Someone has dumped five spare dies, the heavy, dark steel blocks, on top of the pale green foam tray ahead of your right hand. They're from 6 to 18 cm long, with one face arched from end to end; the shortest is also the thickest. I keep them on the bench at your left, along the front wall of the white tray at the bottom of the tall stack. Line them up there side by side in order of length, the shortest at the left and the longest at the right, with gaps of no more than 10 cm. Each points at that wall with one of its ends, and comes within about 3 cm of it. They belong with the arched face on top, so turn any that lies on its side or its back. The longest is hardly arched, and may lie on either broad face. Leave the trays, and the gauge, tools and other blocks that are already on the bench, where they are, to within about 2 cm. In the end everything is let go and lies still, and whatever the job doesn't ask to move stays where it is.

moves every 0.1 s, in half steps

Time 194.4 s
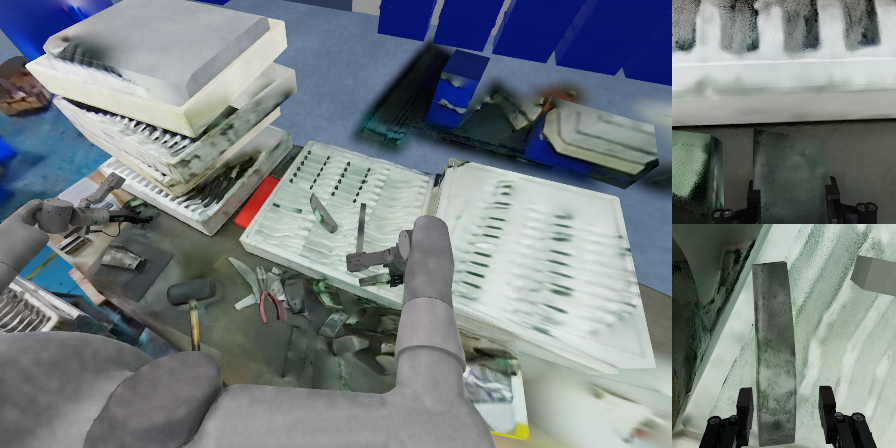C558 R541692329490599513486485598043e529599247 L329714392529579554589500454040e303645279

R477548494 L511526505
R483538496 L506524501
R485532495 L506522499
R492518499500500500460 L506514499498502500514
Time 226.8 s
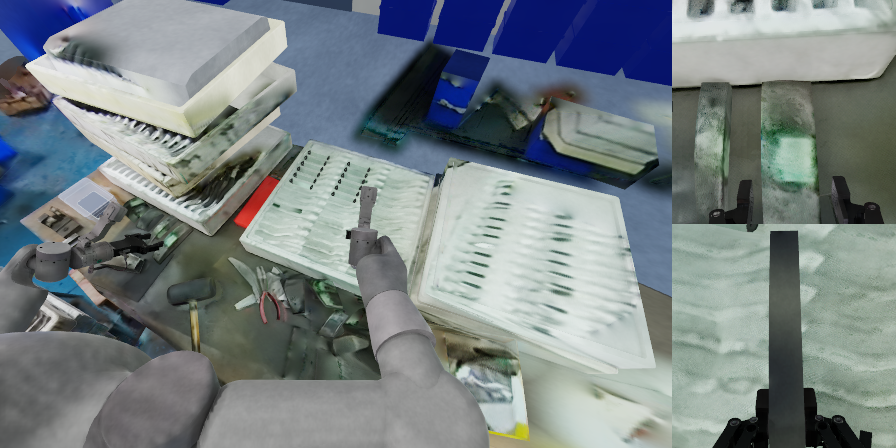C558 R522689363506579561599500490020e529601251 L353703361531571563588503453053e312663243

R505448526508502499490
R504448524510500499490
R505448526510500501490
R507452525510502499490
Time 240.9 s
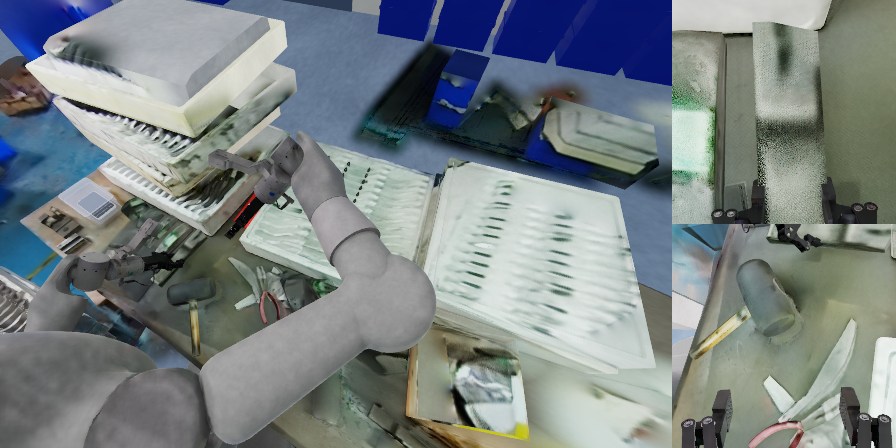C558 R438653345434574484518536592070e517594284 L368719352528580553589500453036e331670241

L500506500500500500514
L500502500500500500512
L495520488494498503500
L495520488494498503500
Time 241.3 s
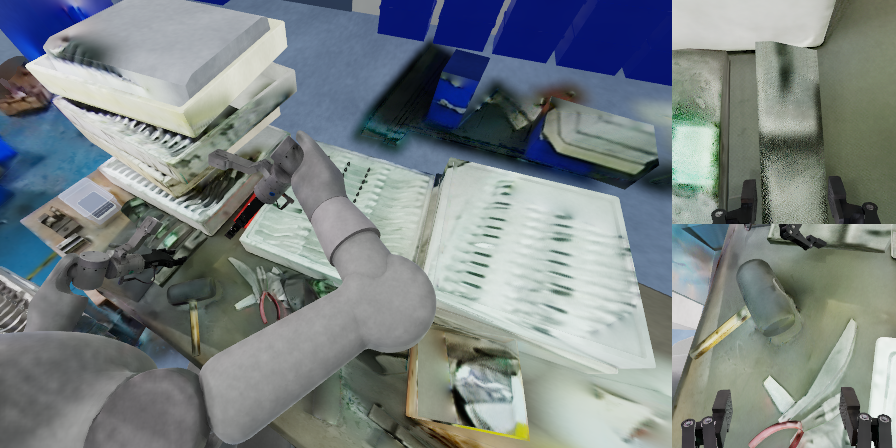C558 R438653345434574484518536592070e517594284 L368717353528579555588501453048e331670241

L495520486494498501500
L497516488
L497510492
L498506496
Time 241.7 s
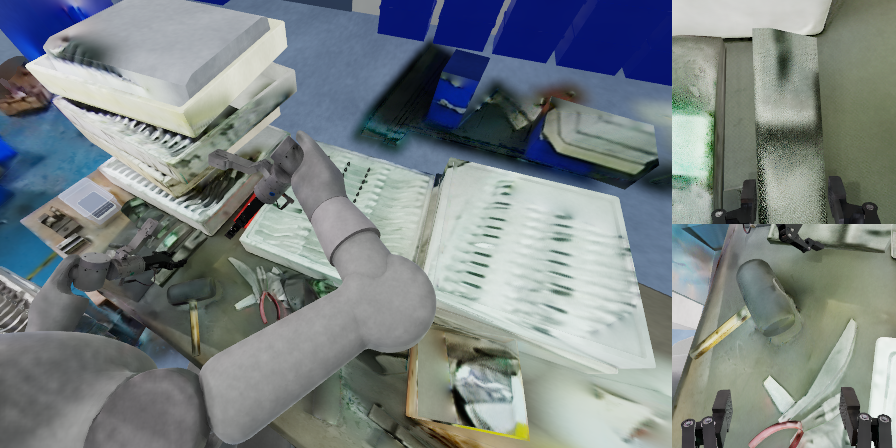C558 R438653345434574484518536592070e517594284 L368719352528580553589500454048e331670240

L495484492
L493464487
L486440483
L480430480
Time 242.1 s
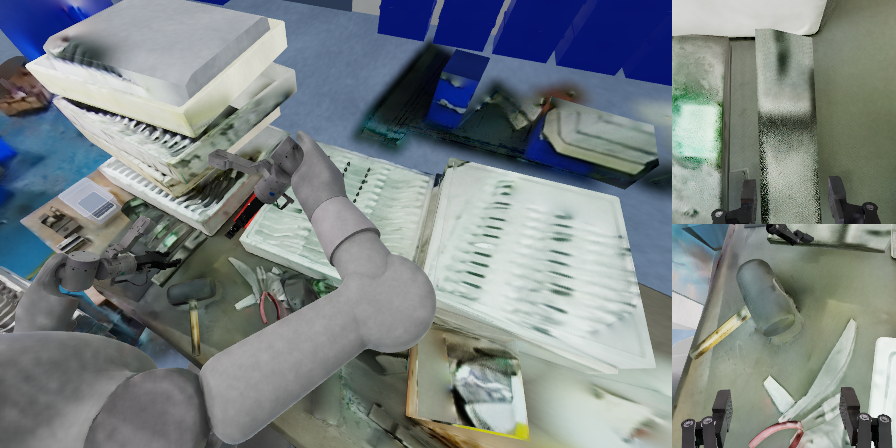C558 R438653345434574484518536592070e517594284 L366711349528580553589499454048e328669240

L461428492e472492499
L446432502e467490507
L423438518504500502510
L408442528504500502510
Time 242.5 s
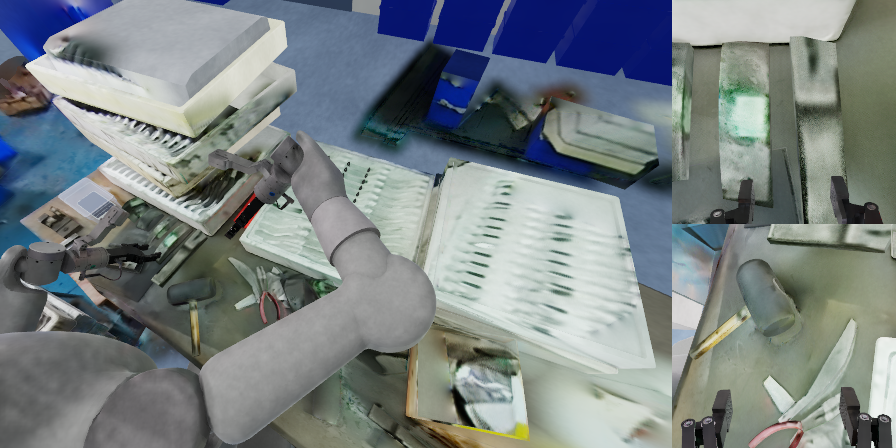C558 R438653345434574484518536592070e517594284 L355698349529580553588499453054e320667241

L397444533502498502512
L395448533502498500507
L403452532502498500509
L411456529504498502506
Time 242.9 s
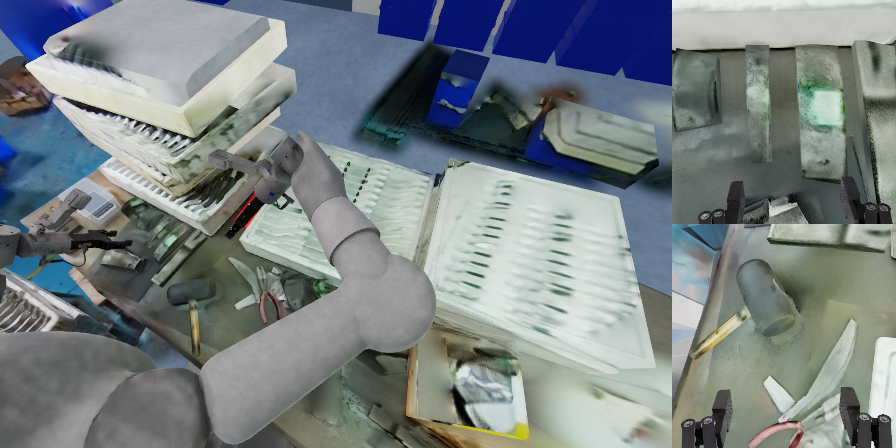C558 R438653345434574484518536592070e517594284 L335688355529579554589499454065e308661246

L432464523504500502507
L448474518
L473486511
L490494505
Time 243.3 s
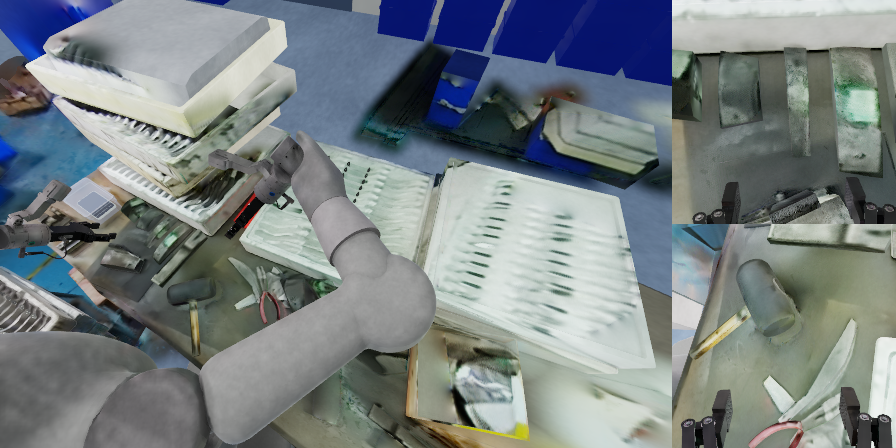C558 R438653345434574484518536592070e517594284 L326684358528579555589500454070e303657248

hold
hold
hold
hold
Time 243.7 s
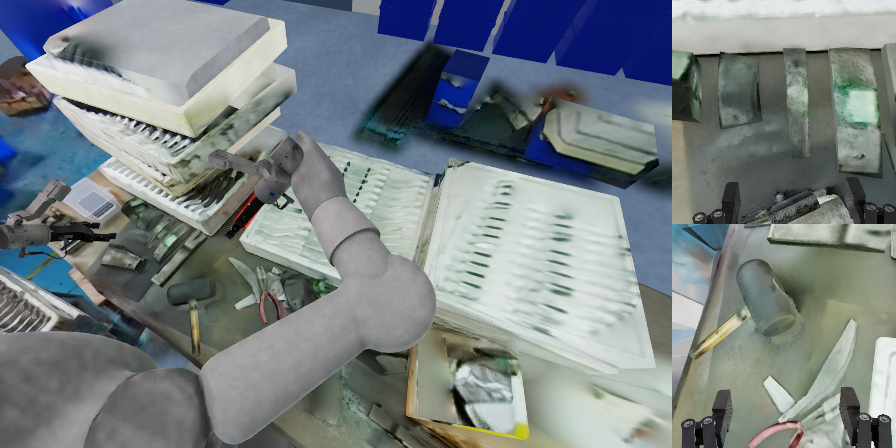C558 R438653345434574484518536592070e517594284 L327684358529579555589500454070e303657248

hold
hold
hold
hold
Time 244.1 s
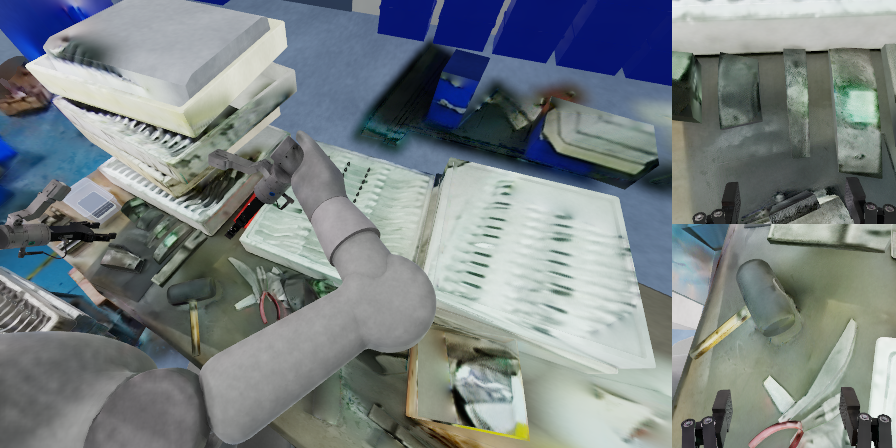C558 R438653345434574484518536592070e517594284 L327684358529579555589500453070e303657248

hold
hold
hold
hold
